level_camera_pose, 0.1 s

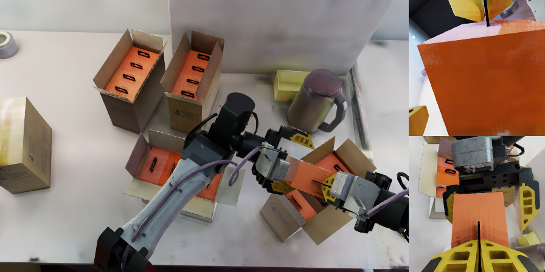R 247 571 214, -65 51 56, 34 -46 82, 1. L 219 626 279, 94 12 -32, -33 60 -73, 84. Camera 1022, 3 87 48, 100 -3 0
R562643304435551556534454582001 L555657320594512468467560427084

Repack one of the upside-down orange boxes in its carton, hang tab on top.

R562641303435549558535452580000 L546658324596514477473555421084
